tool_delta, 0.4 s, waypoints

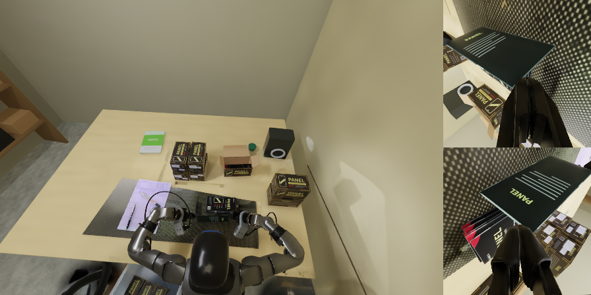R 65 948 324, -64 70 31, -72 -69 6, 0. L -126 951 322, 65 74 18, -76 65 4, 0. Camera 1042, 1 77 64, 100 -2 0

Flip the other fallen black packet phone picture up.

R505501497494493463500 L501481509507492540500
